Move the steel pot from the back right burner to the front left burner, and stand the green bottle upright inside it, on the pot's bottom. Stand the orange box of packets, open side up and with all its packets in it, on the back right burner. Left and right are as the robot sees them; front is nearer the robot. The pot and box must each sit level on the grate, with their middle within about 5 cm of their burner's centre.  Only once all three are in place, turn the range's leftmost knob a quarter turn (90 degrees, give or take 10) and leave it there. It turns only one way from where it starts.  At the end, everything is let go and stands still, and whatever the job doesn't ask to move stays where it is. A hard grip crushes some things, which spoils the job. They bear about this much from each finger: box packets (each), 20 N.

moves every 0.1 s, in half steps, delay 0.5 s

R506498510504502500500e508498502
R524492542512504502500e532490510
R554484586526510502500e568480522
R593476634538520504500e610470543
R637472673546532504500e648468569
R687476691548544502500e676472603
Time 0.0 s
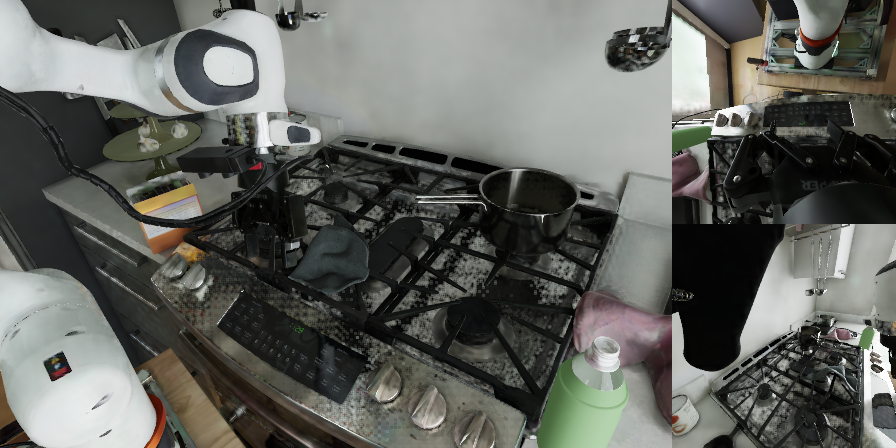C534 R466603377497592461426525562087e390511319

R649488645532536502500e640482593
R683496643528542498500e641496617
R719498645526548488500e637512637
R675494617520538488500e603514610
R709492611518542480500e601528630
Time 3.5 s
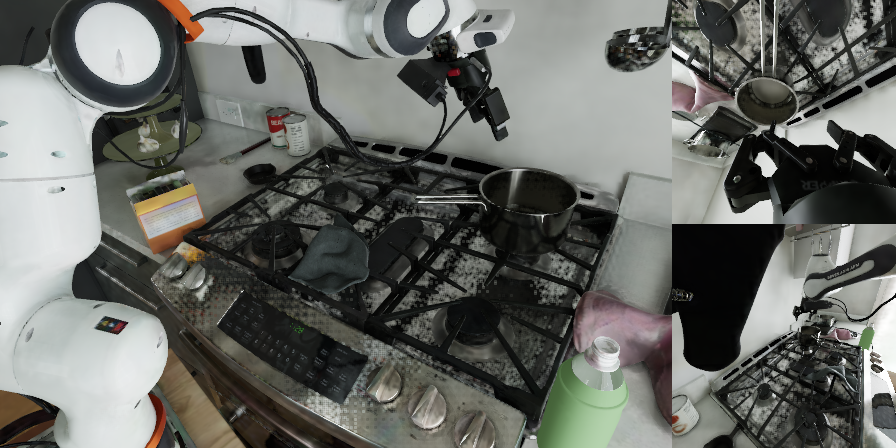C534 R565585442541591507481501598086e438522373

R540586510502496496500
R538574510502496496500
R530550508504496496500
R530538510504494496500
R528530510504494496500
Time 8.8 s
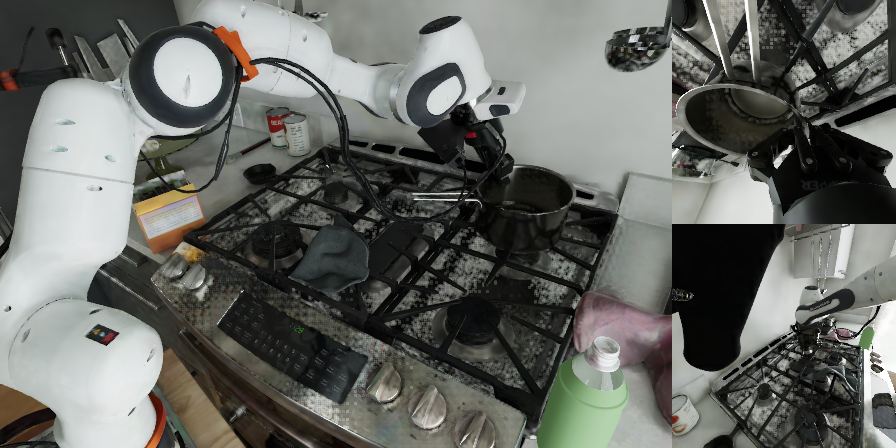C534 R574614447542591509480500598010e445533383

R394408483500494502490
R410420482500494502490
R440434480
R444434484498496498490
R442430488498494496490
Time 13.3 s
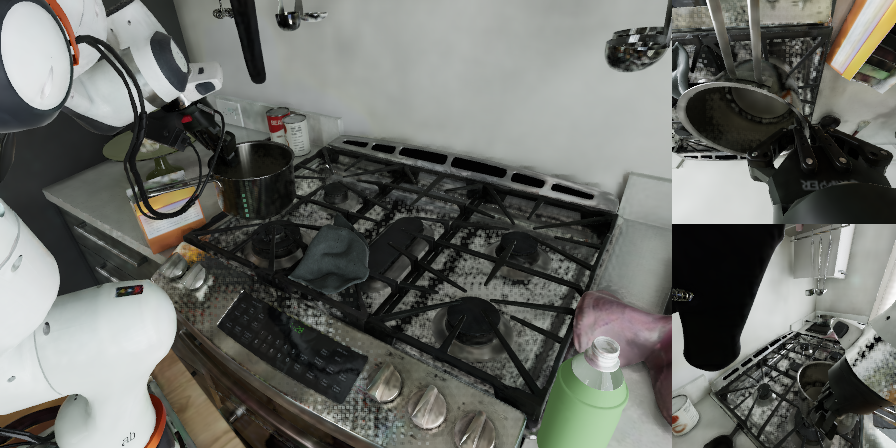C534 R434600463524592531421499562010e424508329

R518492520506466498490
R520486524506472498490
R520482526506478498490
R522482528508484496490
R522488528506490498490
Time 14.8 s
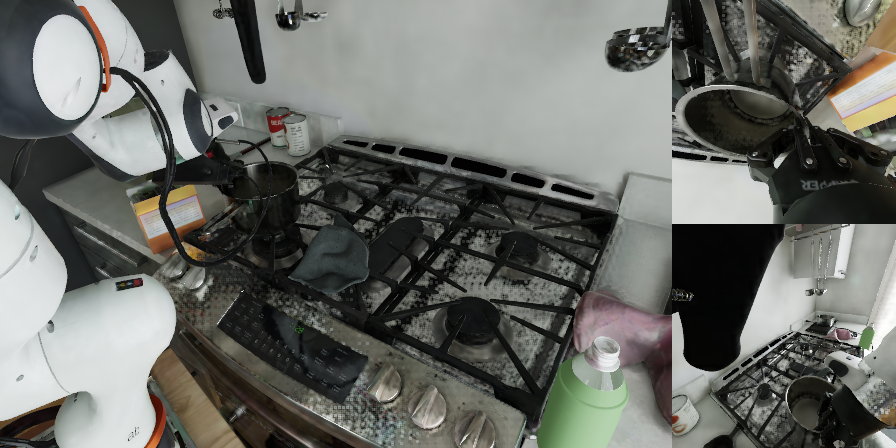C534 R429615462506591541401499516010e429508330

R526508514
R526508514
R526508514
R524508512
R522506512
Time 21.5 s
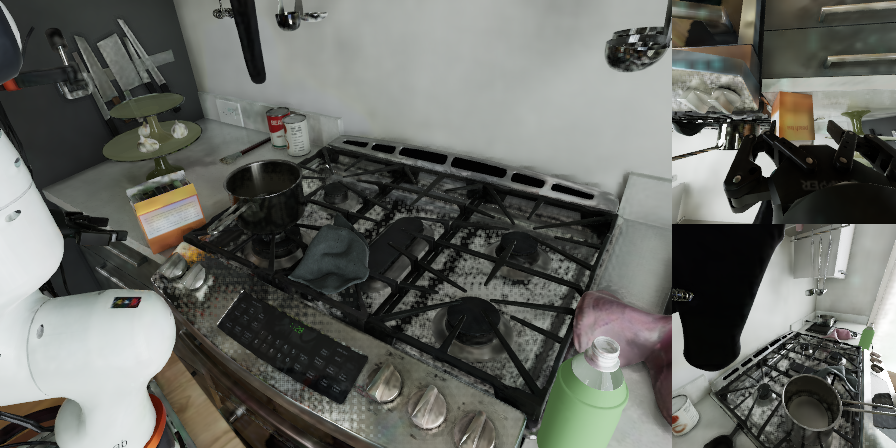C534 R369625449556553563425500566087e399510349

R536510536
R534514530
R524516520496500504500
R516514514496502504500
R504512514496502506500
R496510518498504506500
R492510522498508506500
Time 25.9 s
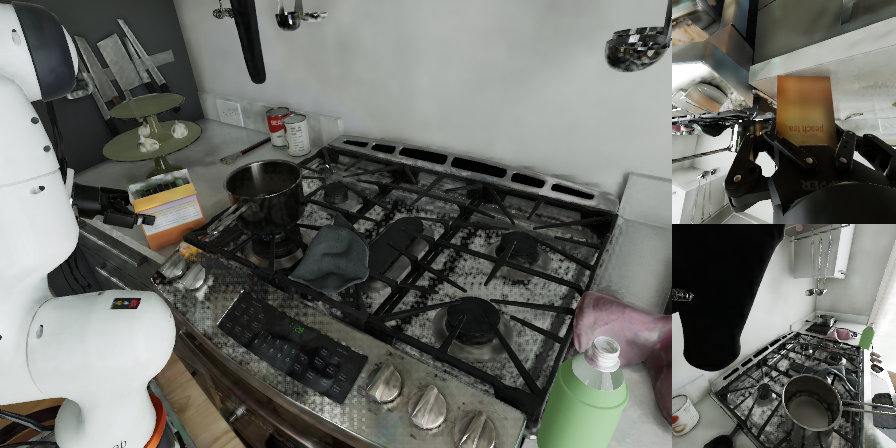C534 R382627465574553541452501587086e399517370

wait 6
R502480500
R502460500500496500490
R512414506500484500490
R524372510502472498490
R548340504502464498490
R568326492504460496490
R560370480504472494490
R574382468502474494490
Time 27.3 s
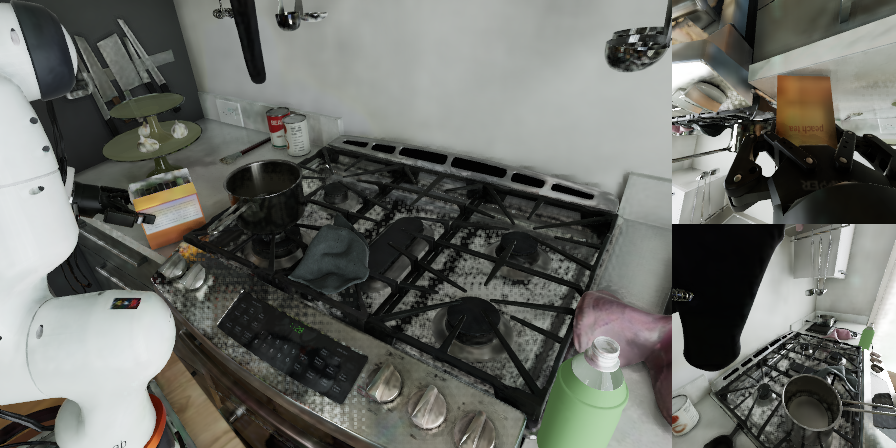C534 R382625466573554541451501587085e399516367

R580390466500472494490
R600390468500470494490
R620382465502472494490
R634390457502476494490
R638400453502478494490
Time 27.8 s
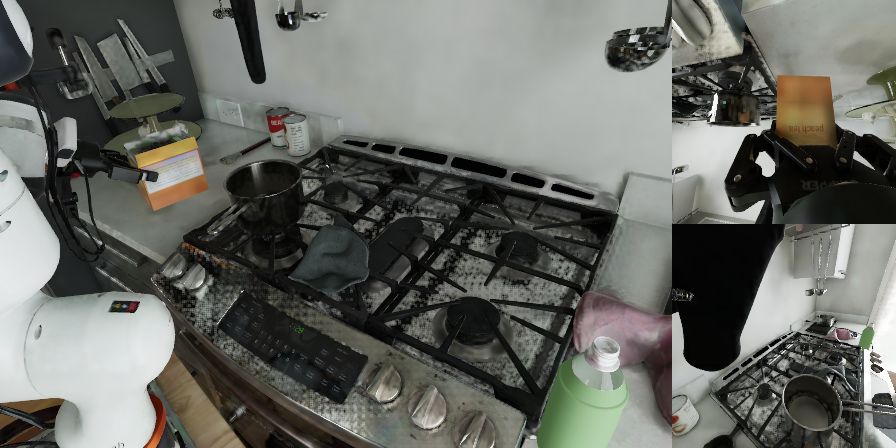C534 R388601470563555555434499575085e404508344

R624424453500482494490
R608444457500486494490
R594458462500488492490
R566472472500490492490
R568476476500492492490
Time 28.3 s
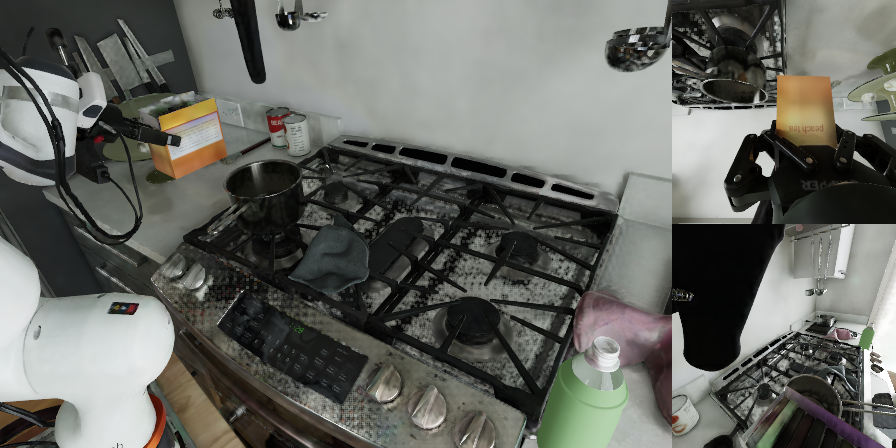C534 R407581468552555565423498563085e408508320

R574474478500492492490
R588472478500494492490
R576476480500496492490
R578476480500496492490
R578478480500496492490
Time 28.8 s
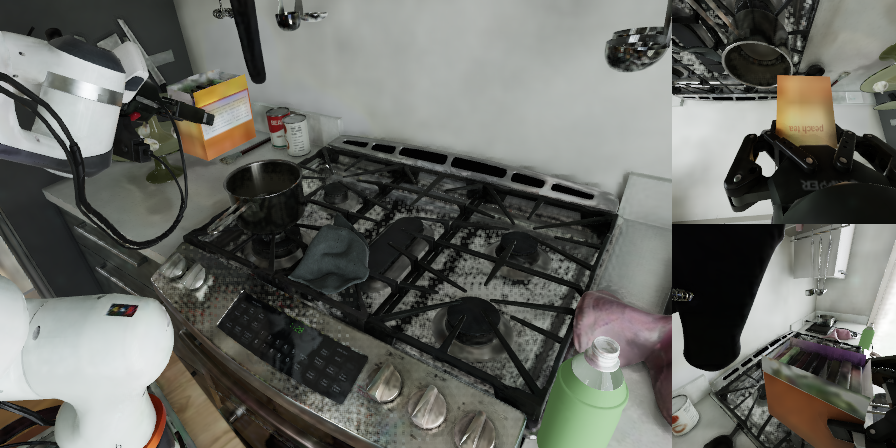C534 R426571462546555570418497557085e413512305

R588478478500494492490
R574482480500496492490
R576482482498496490490
R578482482498496490490
R588482484498496492490
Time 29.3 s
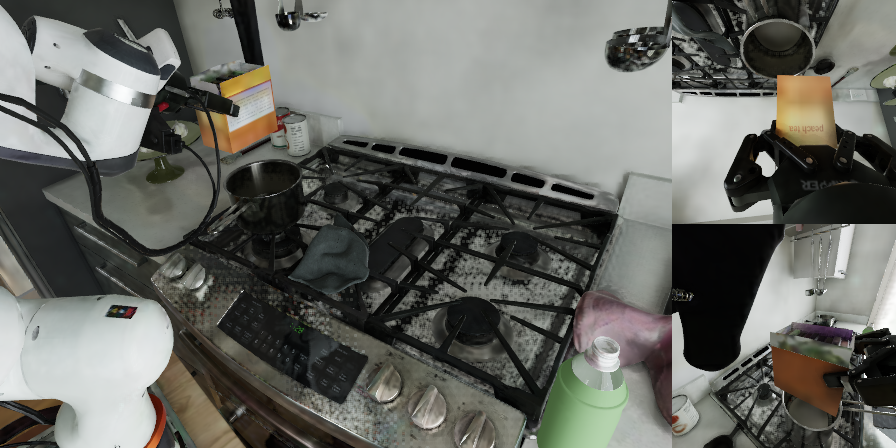C534 R440567459544555571416497554085e415514300

R576482488498498492490
R580480490500498492490
R582476494500498492490
R594476496498498492490
R580478500498500492490
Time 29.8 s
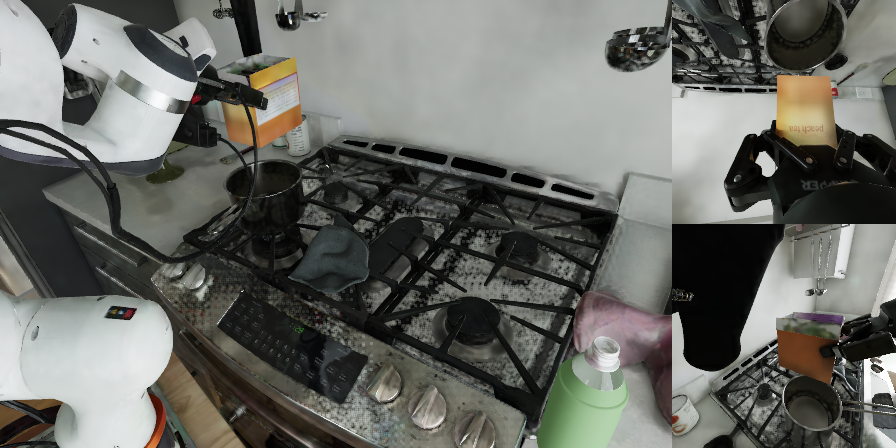C534 R455565456542554573415497552085e417515297

R582482504498500494490
R582484508498498494490
R592486510496498494490
R576488512496498494490
R578490514496498496490
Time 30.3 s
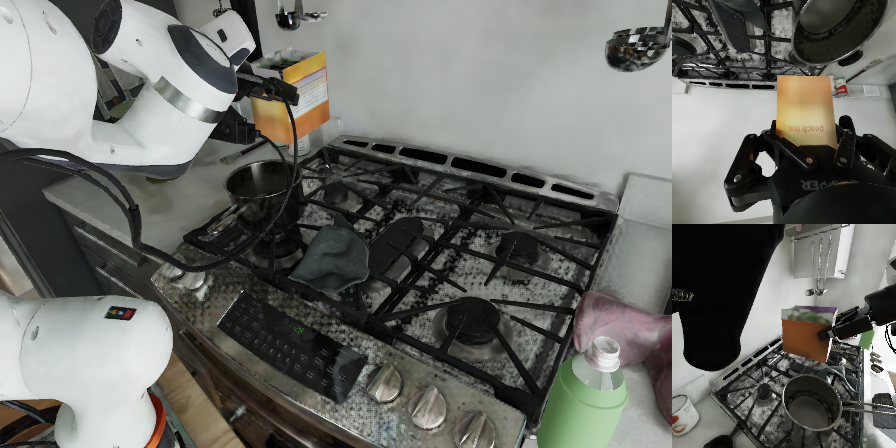C534 R470563452542553573414497551085e420516296

R580490514
R590492514
R576490514498500494490
R578492514498500494490
R580496512498500494490
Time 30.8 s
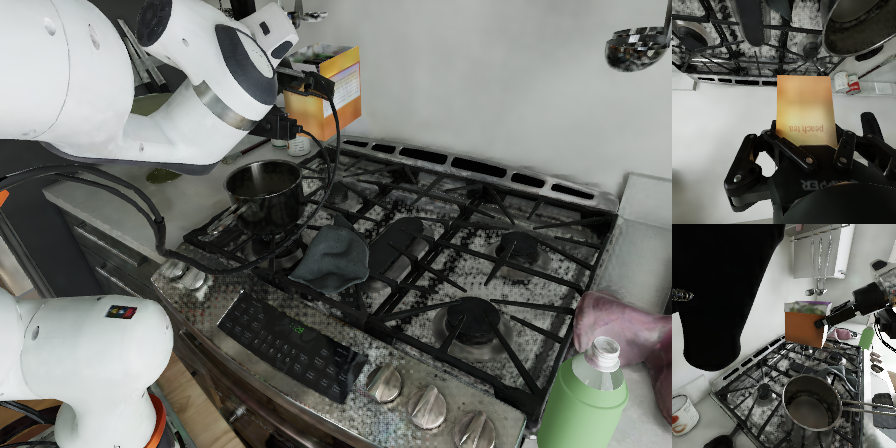C534 R485561450542553573414498551085e424516297

R590498510496500494490
R574496512496500494490
R576498510496500492490
R578500508498498492490
R588504504498498494490
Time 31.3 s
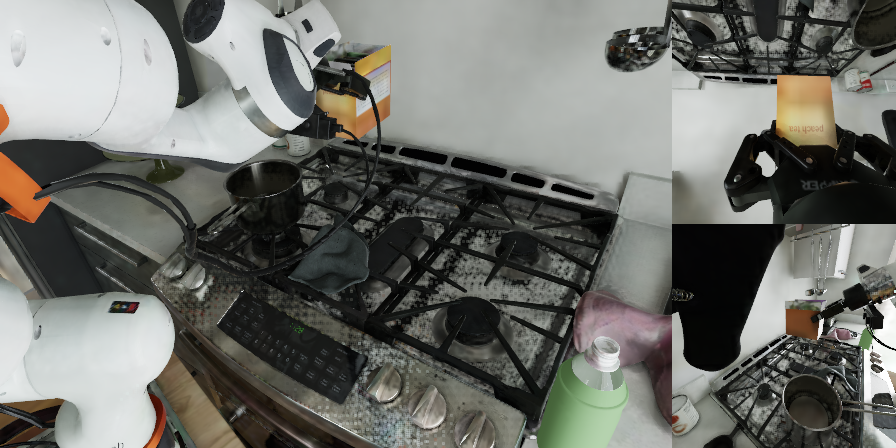C534 R500562448542553573414497552085e430516299

R574500506498500494490
R574500502498500494490
R576500500498500492490
R584506496498500492490
R570500500498500492490
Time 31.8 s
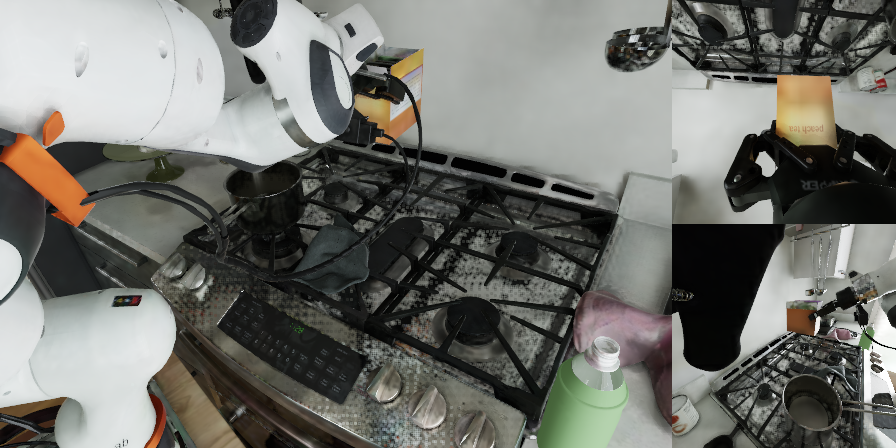C534 R515565446543554573415497552085e436516302

R570502498498500494490
R572502496498498494490
R580506492498498494490
R566498496500498494490
R566500494502498494490
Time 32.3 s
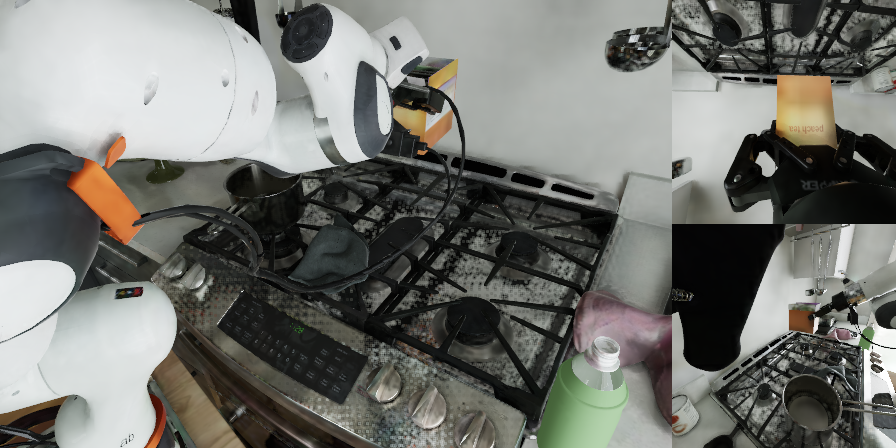C534 R530570442544554572415497553085e443519304

R568504492502498494490
R576508488502498494490
R562502494502496494490
R562504494502496494490
R564508494502496494490
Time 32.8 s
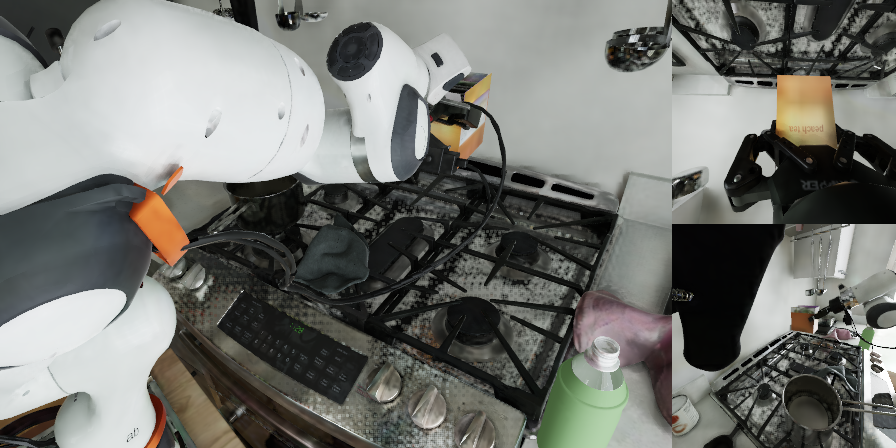C534 R543576437545555571416498555085e450522304

R572514490502496494490
R562506494502496494490
R562510494504496494490
R562518494504496494490
R568526490502496494490
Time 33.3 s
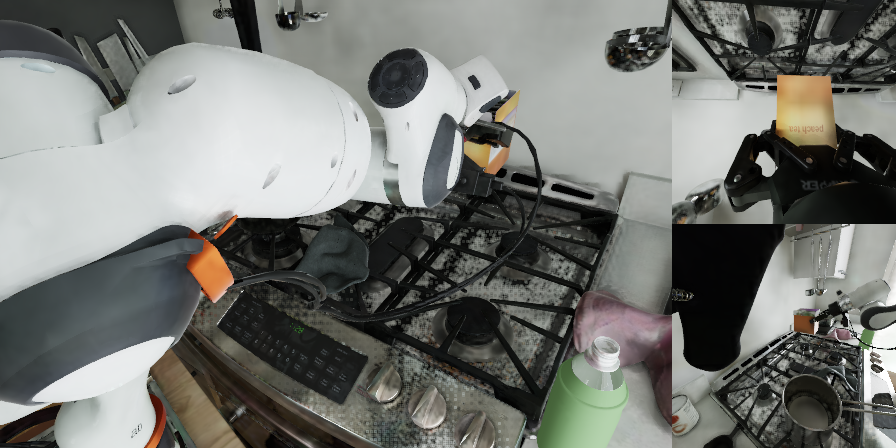C534 R554583432545555570417498555085e457527303

R558514496502496492490
R556520498502496492490
R554526500502496492490
R550522502502496490490
R544522504504496490490
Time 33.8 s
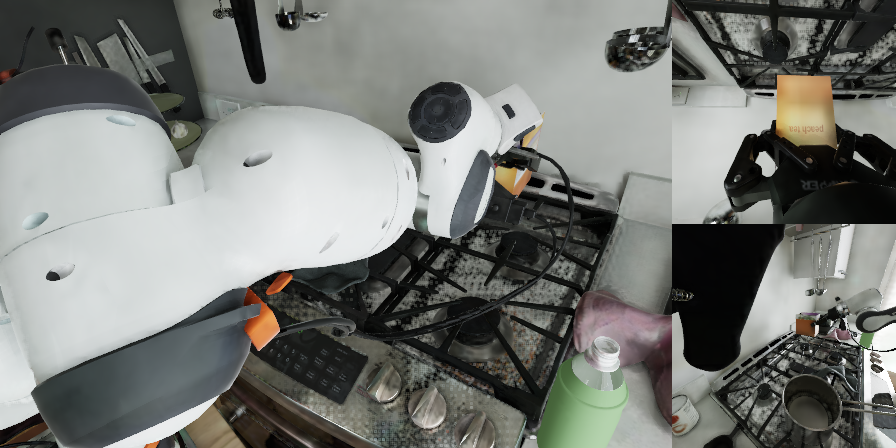C534 R565593426545556570417498555085e465534301

R538518506504496490490
R532516510504496490490
R530510512504496488490
R526494514502496488490
R524486514502496488490
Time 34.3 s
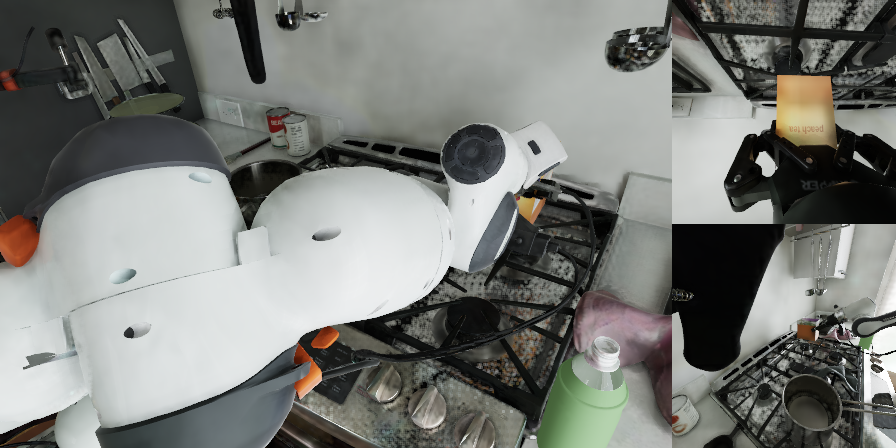C534 R572605423544556570416497554085e471542300

R522482512502498490490
R522486510500498490490
R520492510500498490490
R518492508498498492490
R518494508498498492490
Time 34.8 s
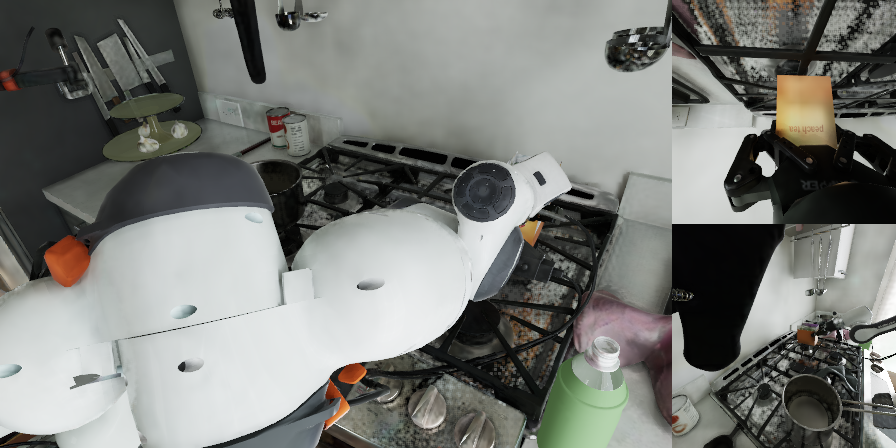C534 R574614422542555572415496553085e476548300

R518498508498500494490
R516504508498500494490
R516502508
R514502506496498496490
R514502506494498498490
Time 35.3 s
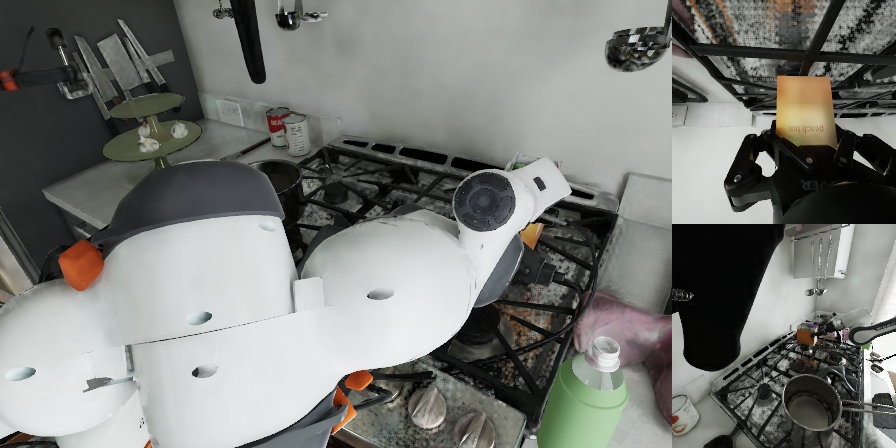C534 R574616422543554573415497552085e477550300

R514502506494498498490
R514502506494498498490
R514502506494498498490
R514502506494498498490
R514502504494498498490
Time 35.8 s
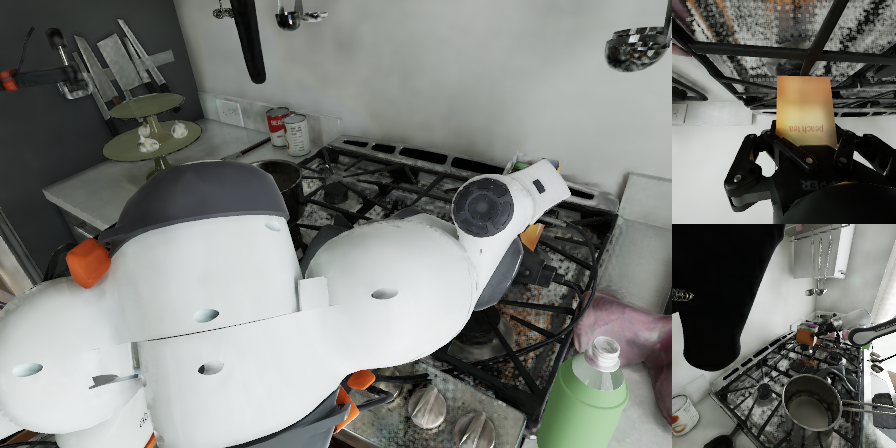C534 R575616423544552573415498552085e477550301

R514502504494498498514
R512502504494498498500
R512502504494498498500
R512500504494498496500
R508486500
R498478494
R492474484
R486470478
R482466470
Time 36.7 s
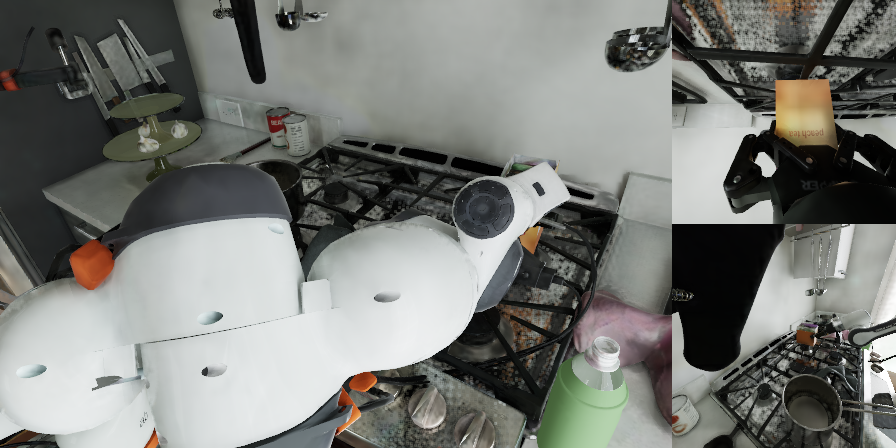C534 R575618423543553573415498552087e478551301

R476466466
R468468466
R464472466498498502500
R452466462
R444458458
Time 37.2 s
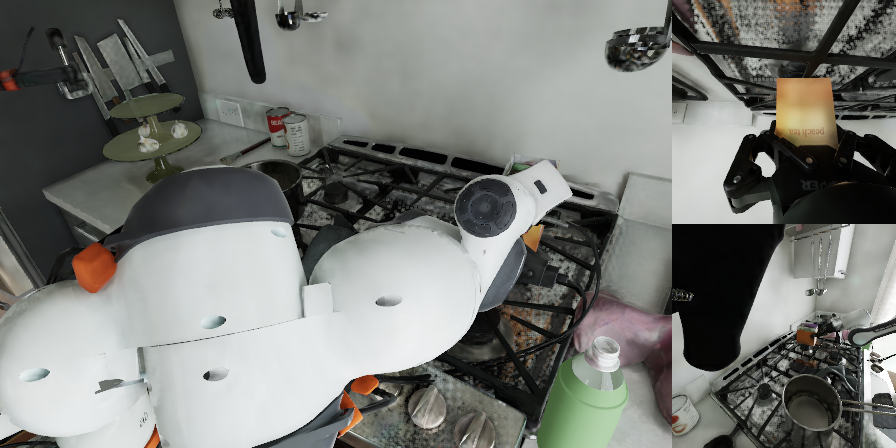C534 R576616422544553573414500552087e477551300

R440452442496500502500
R438452428494502502500
R438452416490506504500
R446466434490504504500
R452474434488506504500
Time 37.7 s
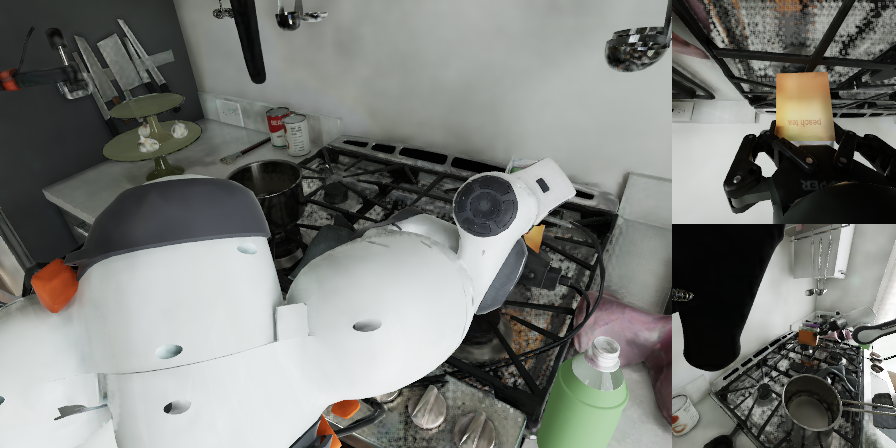C534 R574613417544553573415499552087e473550294

R458480436488510506500
R460478430488512508500
R462478422488514510500
R460480412488518512500
R456482408488518512500
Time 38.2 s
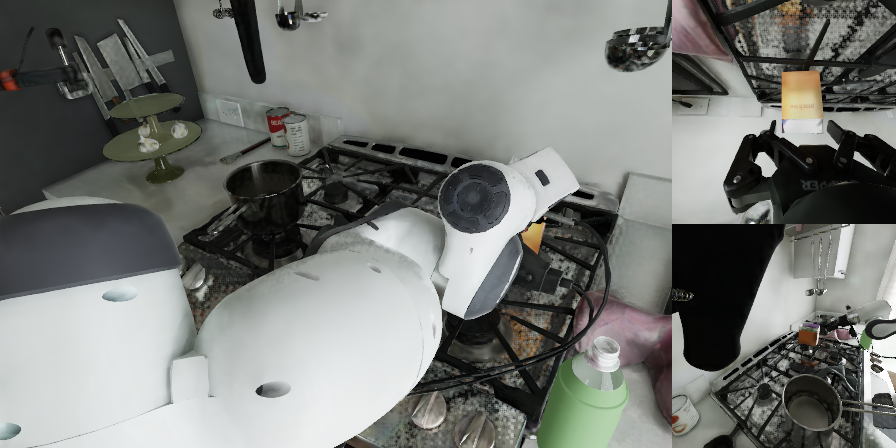C534 R569603405546553571416500554087e463546284

R452484406486520514500
R454494428488516512500
R454496430488516514500
R454498430488516514500
R454494422488518516500
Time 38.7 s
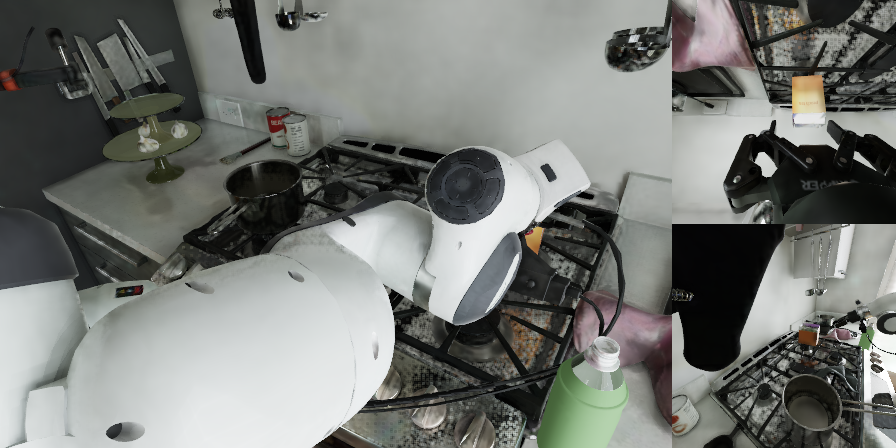C534 R567597391550557566420501560087e452542278

R458498436490516514500
R458500432490518514500
R456502430492518514500
R456500422490522516500
R458504438492518514500
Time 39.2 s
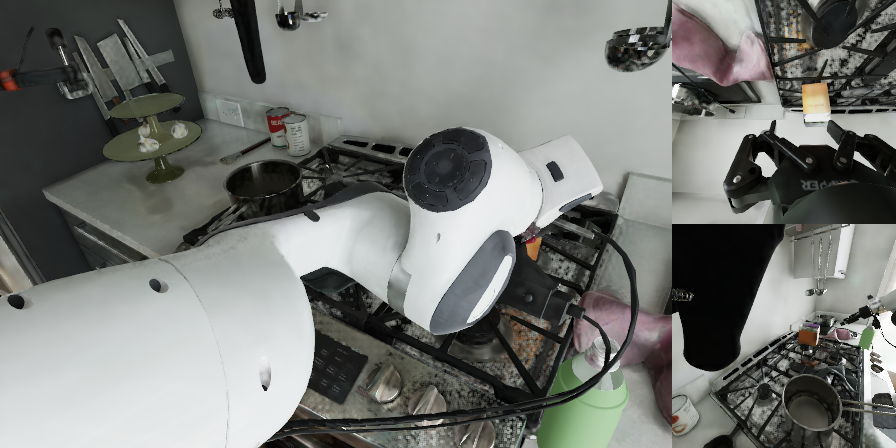C534 R564592375554562558426501567087e438538274

R458504436492520514500
R458508434494520516500
R458506426494524516500
R460508442494520514500
R460508440494520514500
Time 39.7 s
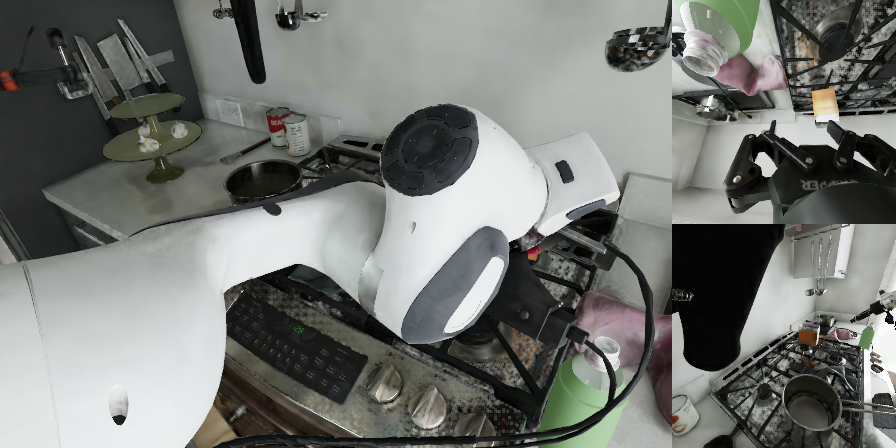C534 R562587360557566549434502575087e426536271

R458510436494522516500
R458508428496524516500
R462510444496520514500
R462512448498520512500
R464514456498518512500
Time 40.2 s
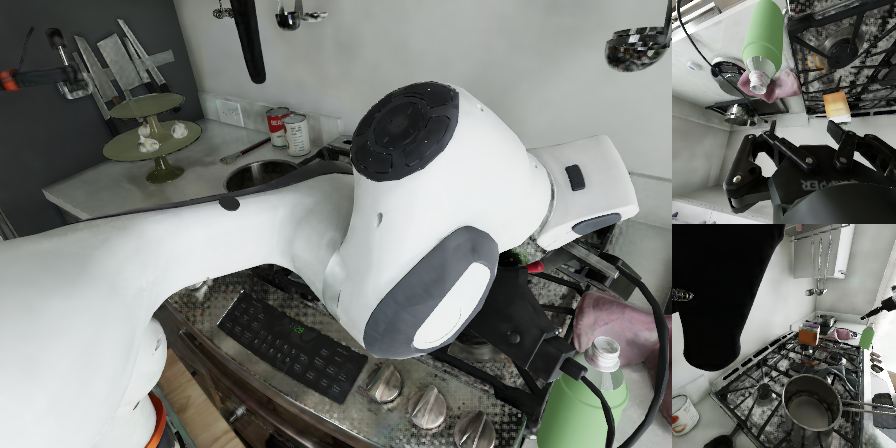C534 R560583345560570540443502582087e415535271

R464516462498518512500
R464518468498516512500
R466520480498512512500
R468522486500510512500
R470522492500510512500
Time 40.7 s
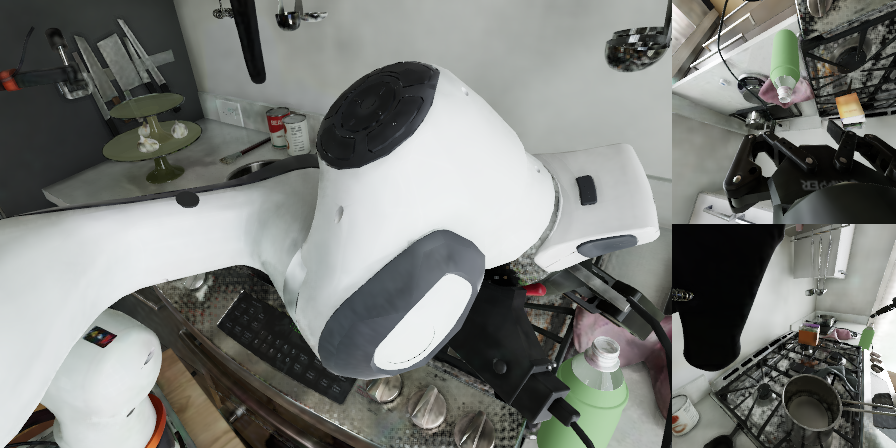C534 R557581330562572531453502588087e407534273

R472522496500510512500
R472520496500508510500
R474520496500508510500
R474520496500508510500
R474522500500508510500
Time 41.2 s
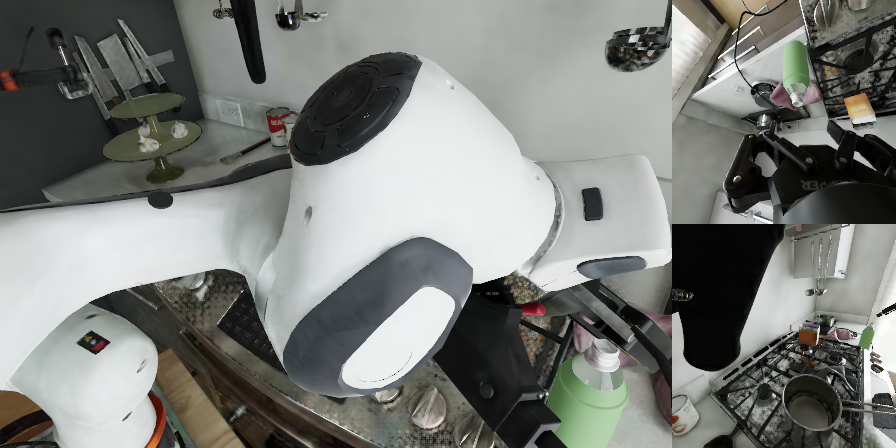C534 R555579322563573526460502592087e402533274

R476522506500506510500
R478522510500504510500
R478524514500504510500
R478522514500504510500
R478522514500504510500
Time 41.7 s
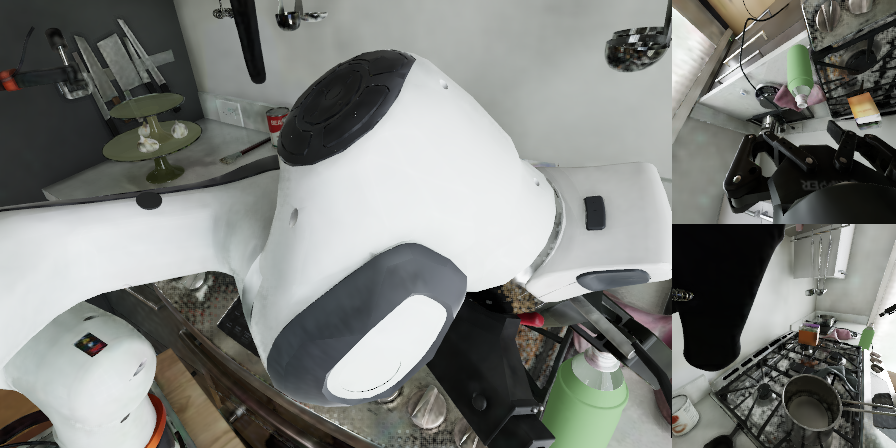C534 R555579318563574524463501593087e400533274

R478522514500504510500
R482520512498502508500
R488518508498502504500
R494512502
R498506500
hold
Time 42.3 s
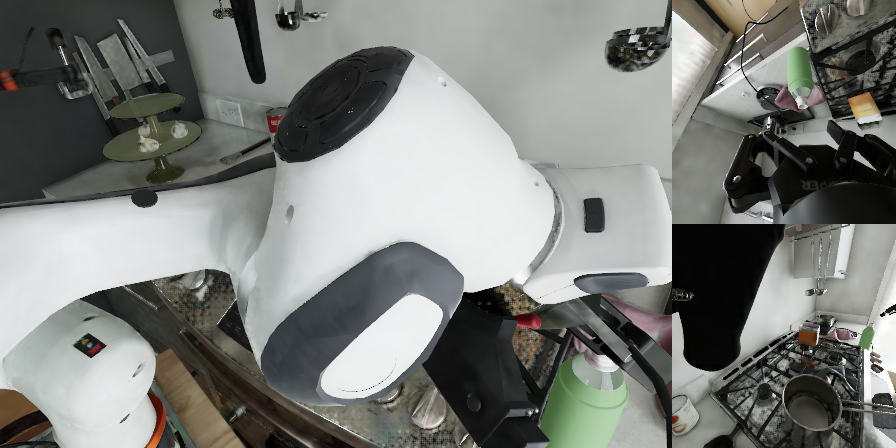C534 R553579318562575524464500593087e399533275

R504496500
R504494502
R504494502
R504496502
R504496502
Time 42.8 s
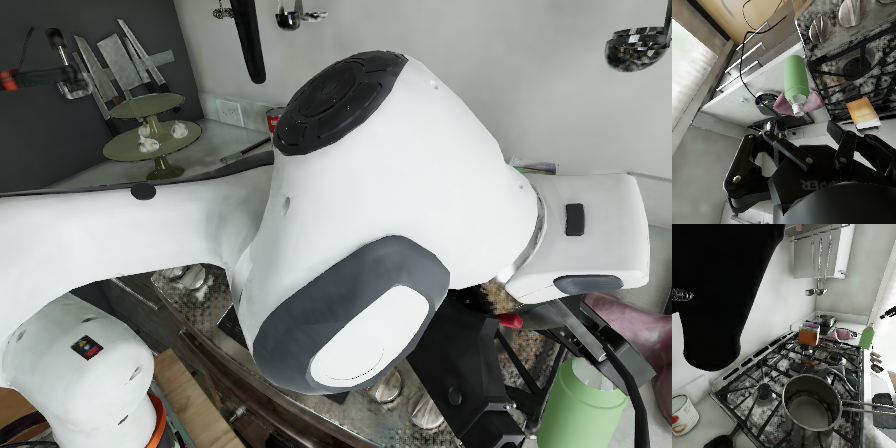C534 R551582319559577522465500594087e398531276

hold
hold
hold
hold
R514524512500500500472
R526542520500500500472
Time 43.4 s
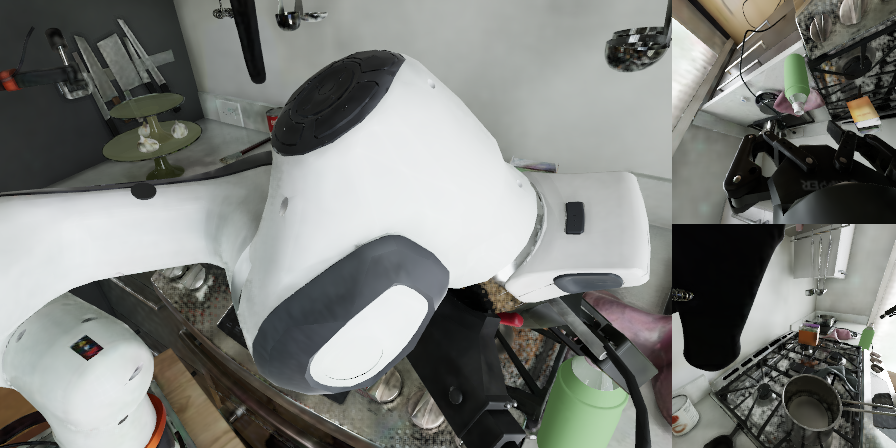C534 R551581319560577522465500594087e398531277

R530548522500502502475
R534550522498502502485
R536544518498502502494
R534538512
R532532506
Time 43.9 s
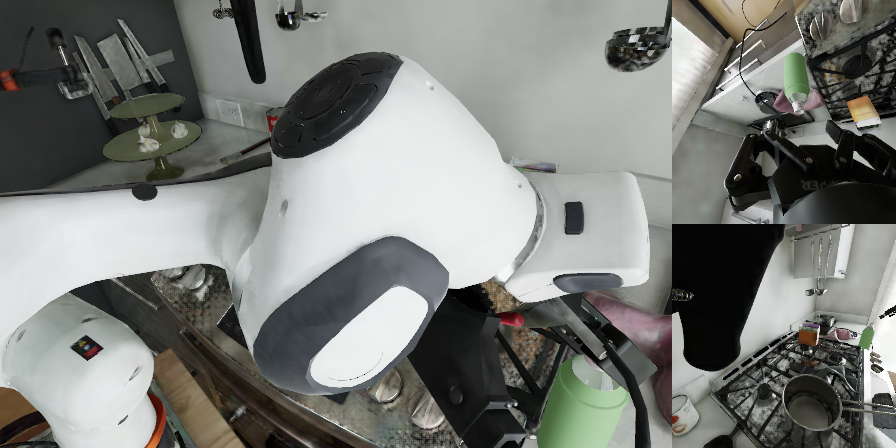C534 R552582320561576523465500594080e399530277

R530524502
R526514500
R526510498
R526510498
R528512498
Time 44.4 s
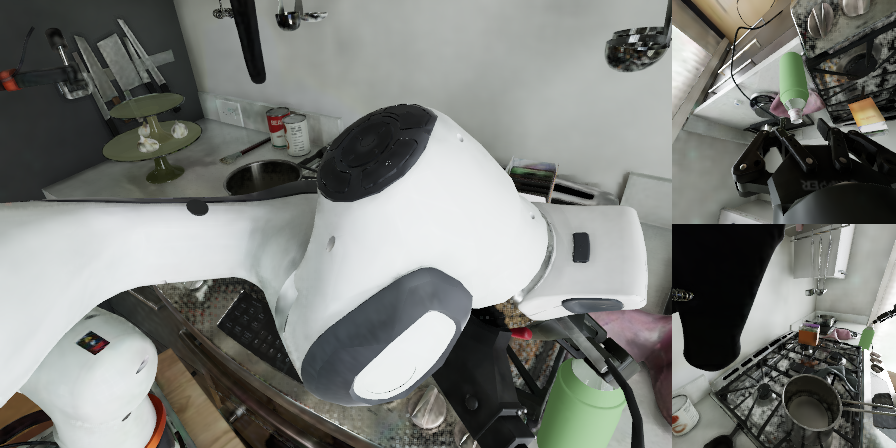C534 R556590324560577524465498594059e406527279

R528512500
R526510498
R522504498
R518500496
R516498496
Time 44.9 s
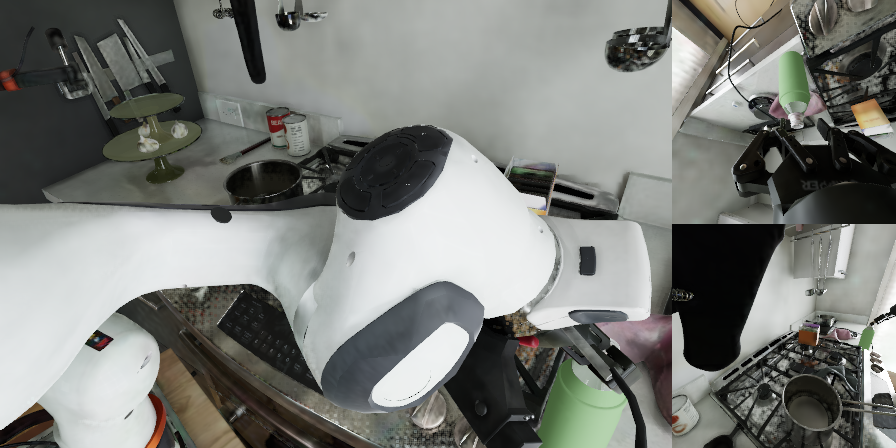C534 R558594325560577524466498594059e409526281

R516498494
R516498496
R514498496
R508500498
R504500498
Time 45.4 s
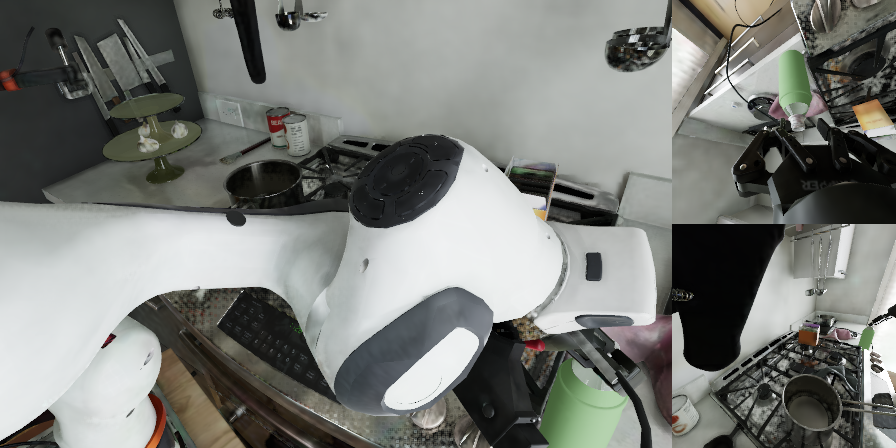C534 R559596325560577524466498594059e412525281

hold
hold
hold
hold
R498502500500500500460
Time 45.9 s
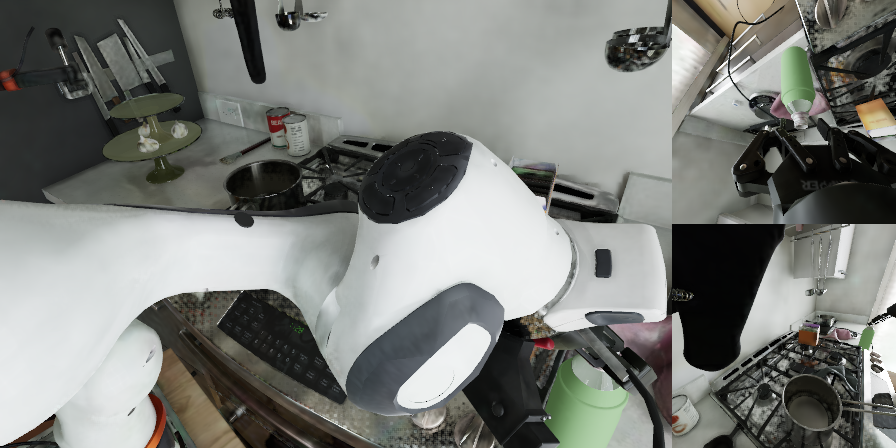C534 R561595325560577522466499594059e413525281

R498502500500500500460
R498502500500500500460
R498502500500500500460
R498502500500500500461
R498500502500500500471
R498500502500500500477
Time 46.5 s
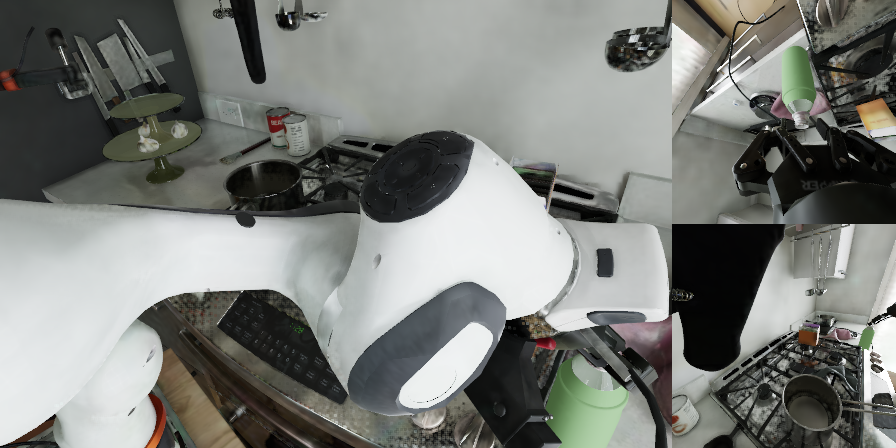C534 R562595325560577522466500594052e413525281

R498502502500500500478
R498502502500500500478
R498502502500500500478
R498502502
R498502502
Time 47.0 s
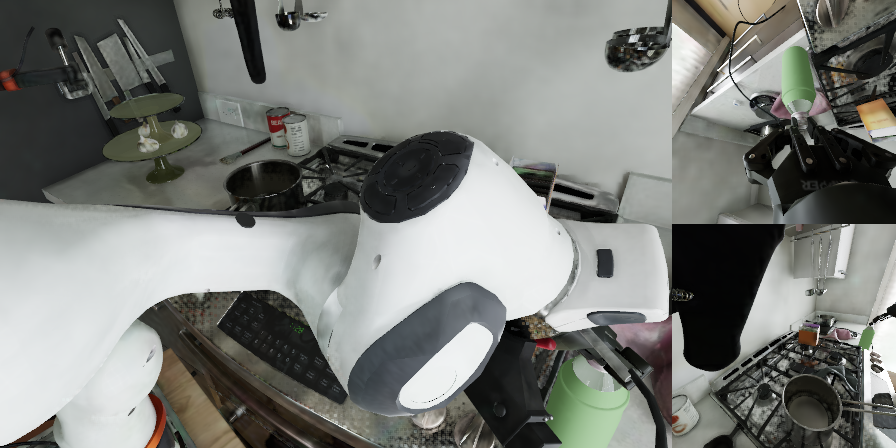C534 R562595325560577522466500594021e413525282

R498502502
R498502502
R498502502
R498502502
R498500502
R498500500
R498500500
R500488498
R504478496
R512444488500506500490
R520412480500514500490
R518380482500530502490
R510360486500542502490
R484358510498544502490
R460364530496540504490
R436380552496528504490
R420392562498516504490
R416412560500506502490
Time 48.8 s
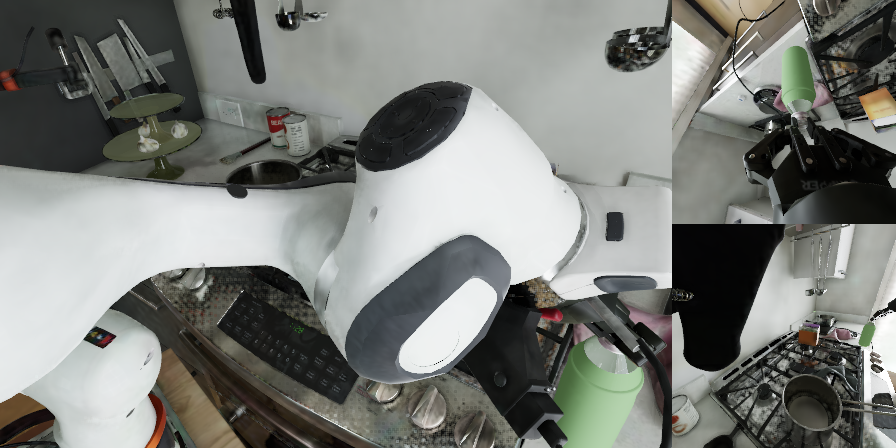C534 R563585324563576518473499596021e411523284

R416428554
R414440548506496502490
R430456532506496502490
R430458534506492502490
R426460540504490502490
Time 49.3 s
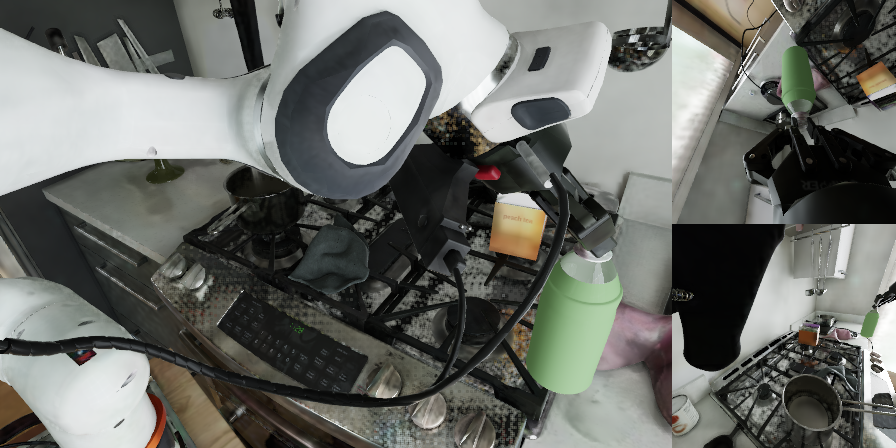C534 R555564335565576504492502600021e402517294

R418456550504490502490
R430462540504492502490
R428462540504490502490
R426464542504488502490
R418462552504486502490
